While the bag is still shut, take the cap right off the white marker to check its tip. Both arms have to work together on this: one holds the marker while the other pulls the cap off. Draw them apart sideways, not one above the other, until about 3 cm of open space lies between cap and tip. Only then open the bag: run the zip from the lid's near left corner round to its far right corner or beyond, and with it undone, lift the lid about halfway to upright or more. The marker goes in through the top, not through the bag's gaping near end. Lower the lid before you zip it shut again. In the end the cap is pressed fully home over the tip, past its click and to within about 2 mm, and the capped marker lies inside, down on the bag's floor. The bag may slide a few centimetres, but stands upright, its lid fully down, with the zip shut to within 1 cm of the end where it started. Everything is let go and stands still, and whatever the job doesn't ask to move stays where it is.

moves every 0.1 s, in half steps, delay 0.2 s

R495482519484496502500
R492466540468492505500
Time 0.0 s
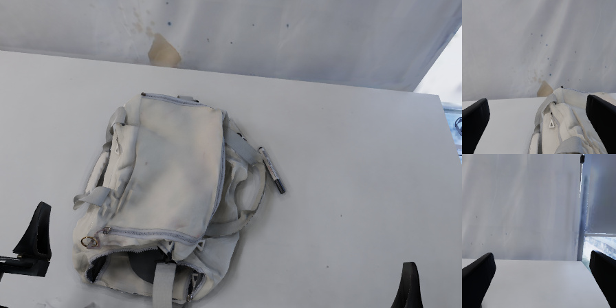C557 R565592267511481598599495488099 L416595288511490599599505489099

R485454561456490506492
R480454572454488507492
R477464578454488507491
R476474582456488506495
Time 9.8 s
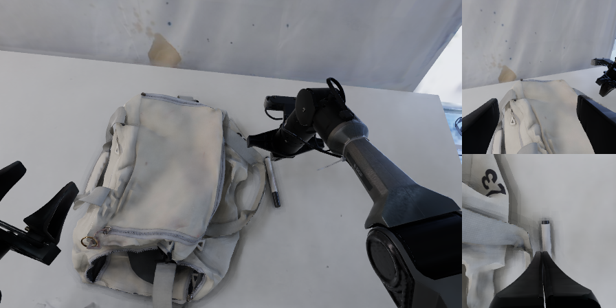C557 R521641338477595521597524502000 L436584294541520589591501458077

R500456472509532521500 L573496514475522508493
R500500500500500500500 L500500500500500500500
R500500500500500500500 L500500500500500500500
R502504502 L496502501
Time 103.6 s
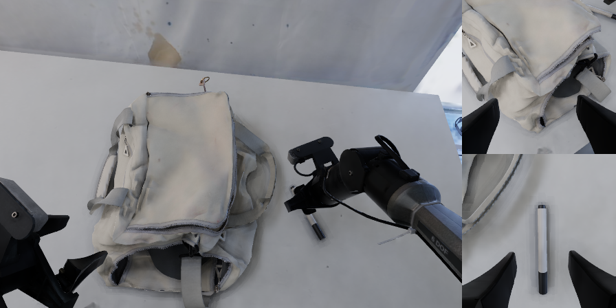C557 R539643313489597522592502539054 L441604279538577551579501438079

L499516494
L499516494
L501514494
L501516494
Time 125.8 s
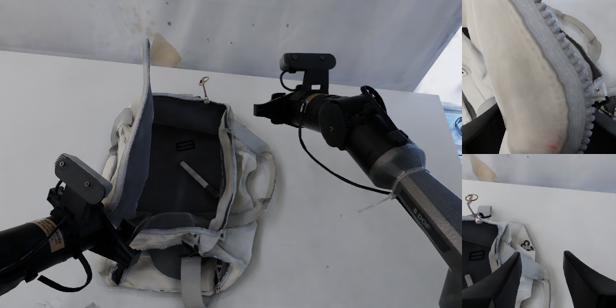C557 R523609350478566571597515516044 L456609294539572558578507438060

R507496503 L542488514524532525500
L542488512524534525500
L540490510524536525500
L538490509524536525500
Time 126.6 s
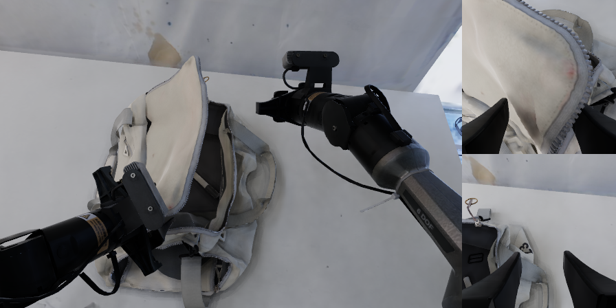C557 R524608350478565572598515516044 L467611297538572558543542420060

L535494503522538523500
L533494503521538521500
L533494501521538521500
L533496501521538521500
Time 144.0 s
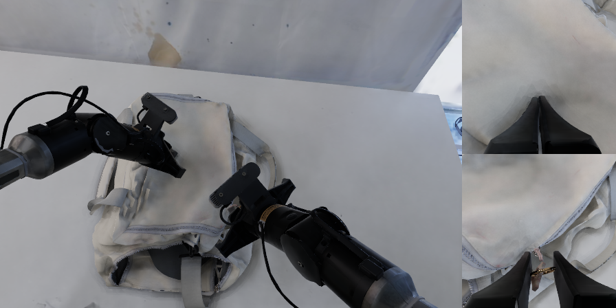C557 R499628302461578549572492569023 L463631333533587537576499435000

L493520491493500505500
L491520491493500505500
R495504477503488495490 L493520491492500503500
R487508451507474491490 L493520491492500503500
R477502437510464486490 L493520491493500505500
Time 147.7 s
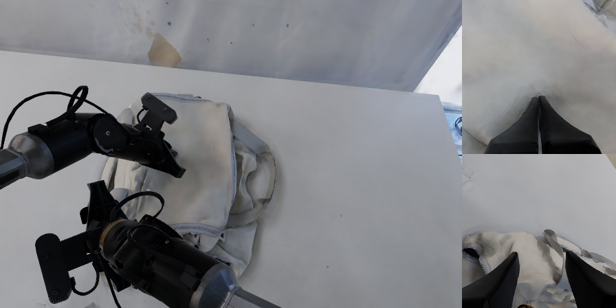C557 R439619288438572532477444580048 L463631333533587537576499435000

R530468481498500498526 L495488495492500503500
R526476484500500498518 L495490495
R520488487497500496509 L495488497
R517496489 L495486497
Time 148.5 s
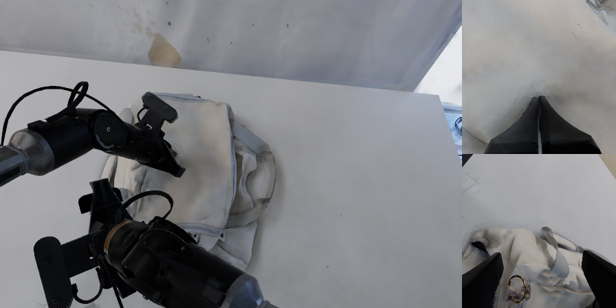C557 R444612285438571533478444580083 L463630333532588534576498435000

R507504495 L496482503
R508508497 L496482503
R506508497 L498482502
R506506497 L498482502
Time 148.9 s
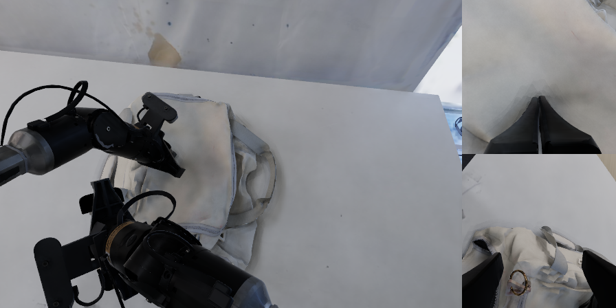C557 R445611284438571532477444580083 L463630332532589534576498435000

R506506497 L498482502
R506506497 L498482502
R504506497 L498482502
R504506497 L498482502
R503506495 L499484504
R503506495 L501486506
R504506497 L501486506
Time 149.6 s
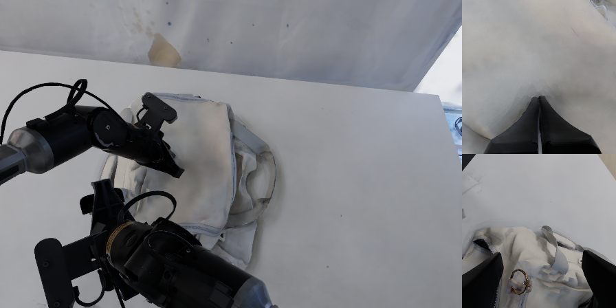C557 R445611284438571532477444580083 L462630332531590532576497435000

R504506497 L501486506
R504506497 L501486506
R504506497 L501486506
R504506497 L501486506
R504506497 L501486506
R504506497 L503486506
R504506497 L503488504
R504504497 L505488503
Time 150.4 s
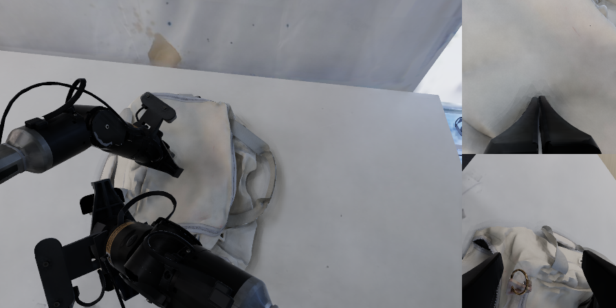C557 R445611284438571532477444580083 L462630332531590532576497435000

R502504498 L505488503
R502504498 L505488503
R502504500 L505488503
R502504500 L505488503
R502504500 L505490503
L504494501
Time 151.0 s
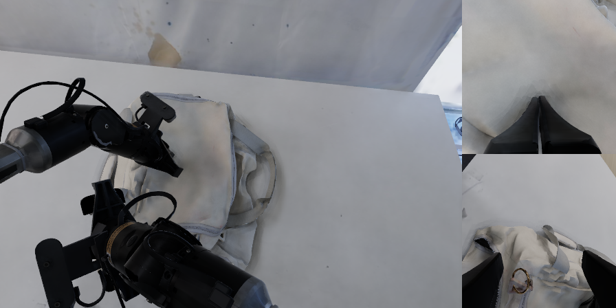C557 R445611284438572532477444580083 L462629332531589533576498435000

R502504498 L502498502
R502504498
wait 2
R529478488496508503480 L493466493504494499514
R553452476493516505480 L482434487506490499510
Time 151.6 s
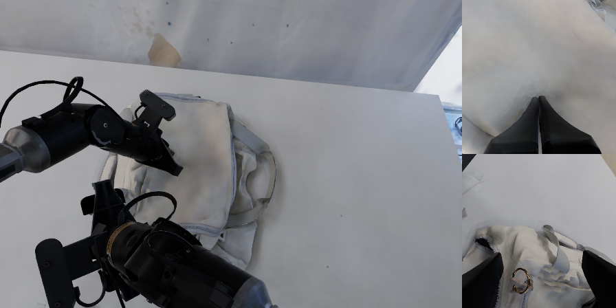C557 R445611284438572532477445580083 L462629332531589533576498435000

R573448475491524509488 L473420480508488499514
R580456480490528512500 L470422476506488497507
R569476488489524510500 L473442480504488499500
R570486494489524510500 L464448477504484497515
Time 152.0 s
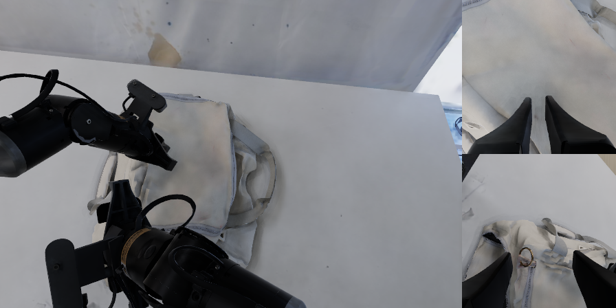C557 R455604280439571536489448584062 L459617330530587539579500439017

R576490497490526512500 L455450472506480497514
R579490502490528512500 L453454469506478497507
R580488504490528514506 L446462462506476497515
R581484504490530516506 L441466456506476497514
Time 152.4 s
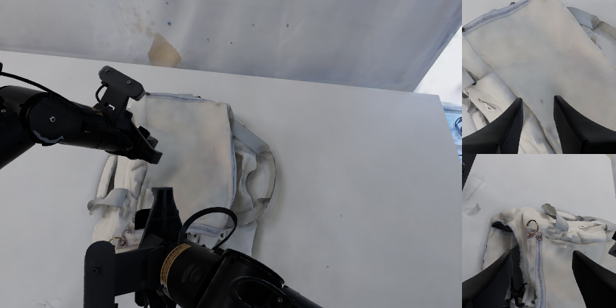C557 R467602278441571539503454589062 L453606326528584547584501446031

R578486505492528515500 L441472458506476497507
R578486505492530515500 L439470458506476497515
R581486504492530515500 L437470457506476497514
R578484505492528513500 L441472458506476497507
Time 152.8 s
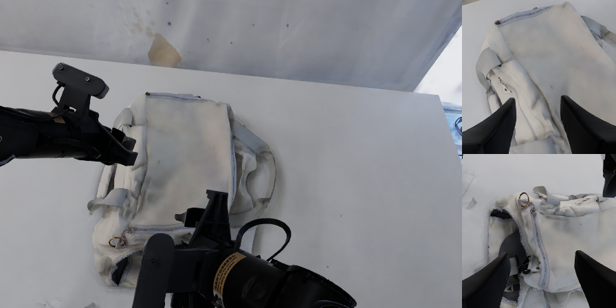C557 R480600277442569544520460589067 L444598320524580555591502458052

R581486502490528514508 L461488471502484500500
R581490500488528512508 L480502487498492500500
R576494497488526512500 L491512495
R552498498491518507500 L495514497
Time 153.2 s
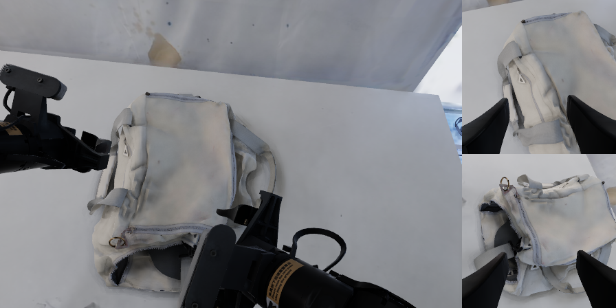C557 R494597277444566550537465586075 L438593315519577560594502467059

R542500498493516507500 L497514496
R538500500493514505500 L497514496
R538498500493514505500 L497512496
R534498499493512505500 L499510496
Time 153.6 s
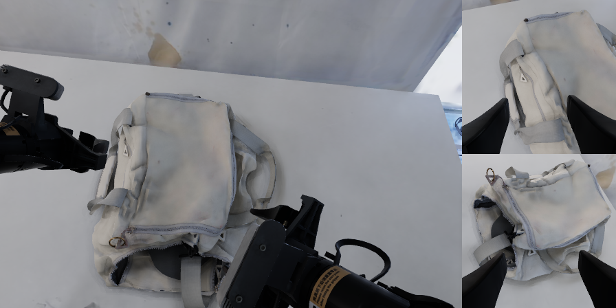C557 R502596277447566553546470583075 L437593315519578560594502467059

R528500498495510505500 L499510496
R524502498496508503500 L499510496
R520502499496506503500 L499510496
R520502501496506503500 L500510498
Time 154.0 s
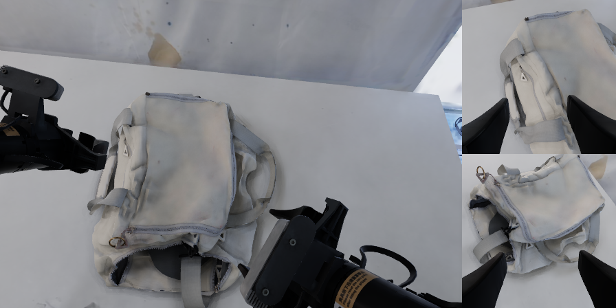C557 R507595277448566554553475581075 L437594315519578560595502467059

R518500501496506503500 L500508498
R516500500 L500506498
R510502501 L500506498
R506502501 L500506498
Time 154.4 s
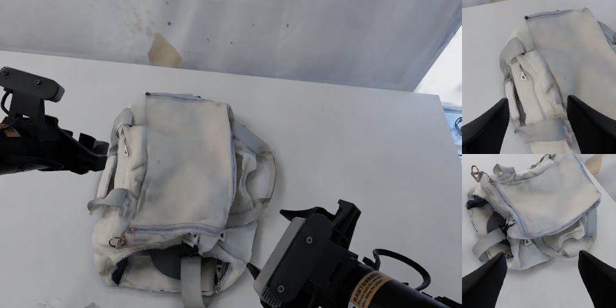C557 R510595277449566555556477580075 L437594315519578560595502467059

R502504502 L500506498
R502504500 L500506498
L500506498
L502504500
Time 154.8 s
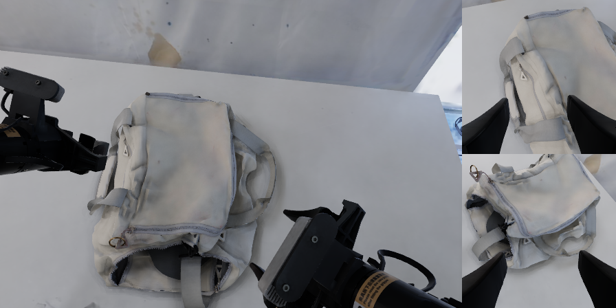C557 R510595277449566555556477580075 L437594315518578559595502467059

hold
hold
hold
hold
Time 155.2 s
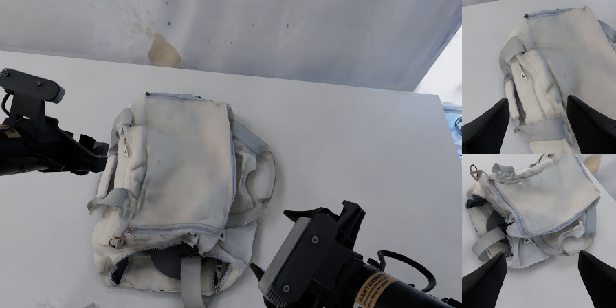C557 R510595277449566555556477580075 L437595315518578559595502467059

hold
hold
hold
hold
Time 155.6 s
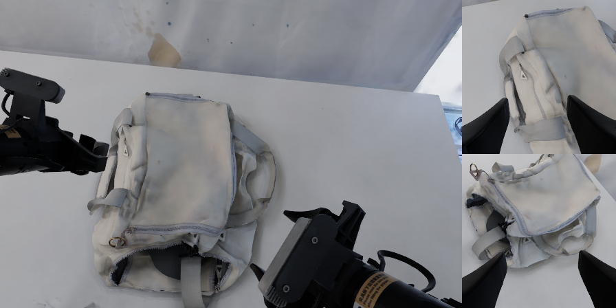C557 R510595277449566555556477580075 L437595315518578559595502467059

hold
hold
hold
hold
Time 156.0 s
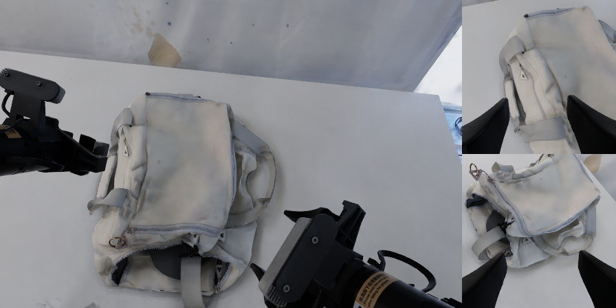C557 R510595277449566555556477580075 L437595315518579559595502467059

done
